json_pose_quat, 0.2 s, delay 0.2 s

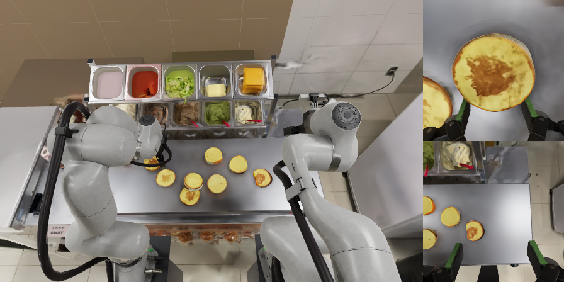R 349 -359 395, 46 -2 -89, 2 -100 3, 85. L 459 243 8, -1 2 -100, 94 33 0, 70. Camera -184 -38 1189, 54 1 -84, -1 -100 -2
{"right": {"position": [0.349, -0.359, 0.395], "rotation": [0.011, 0.971, 0.011, 0.238], "gripper": 0.085}, "left": {"position": [0.459, 0.243, 0.008], "rotation": [0.009, -0.577, -0.817, -0.005], "gripper": 0.070}}

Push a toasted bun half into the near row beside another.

{"left": {"position": [0.408, 0.319, 0.009], "rotation": [0.010, -0.541, -0.841, -0.006]}}
